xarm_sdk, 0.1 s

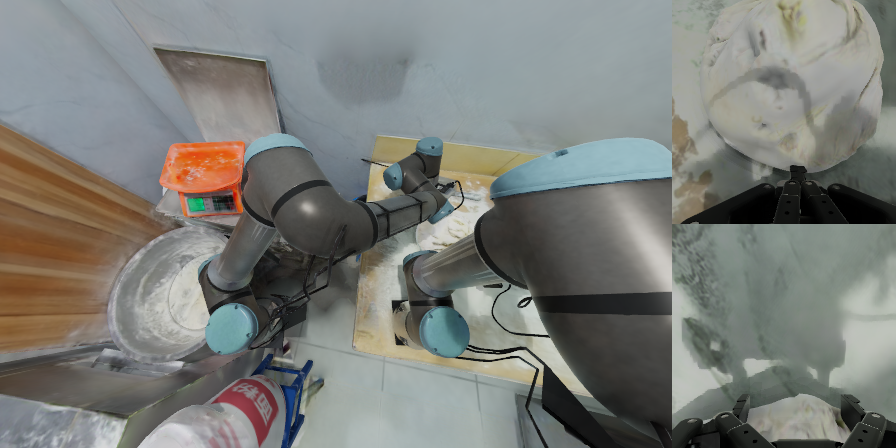R 194 -536 33, 18 24 -95, -76 65 2, 88. L 410 -355 54, -31 -26 -91, -68 73 3, 0. Camera 61 0 770, 39 1 -92, 1 -100 -1
right.set_servo_cartesian([194.2, -535.7, 32.6, 178.9, 17.3, -131.1])
right.set_gripper_position(850)
left.set_servo_cartesian([409.7, -355.4, 54.0, 178.3, -23.9, -136.1])
left.set_gripper_position(0)

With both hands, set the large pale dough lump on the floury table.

right.set_servo_cartesian([194.2, -535.9, 25.6, 178.9, 18.1, -131.0])
left.set_servo_cartesian([402.8, -366.6, 52.9, 178.9, -24.7, -136.9])
